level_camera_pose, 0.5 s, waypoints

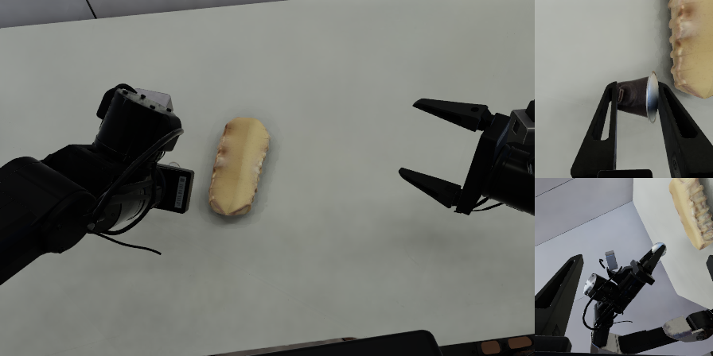R 172 483 232, -80 29 52, 4 90 -43, 97. L -131 563 224, 12 87 48, 97 -1 -22, 32. Camera 660, 0 93 36, 100 0 0
R543621308420529552504590457097 L467641306512587548597499478032

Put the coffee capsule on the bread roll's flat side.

L489649317512587548597500475021
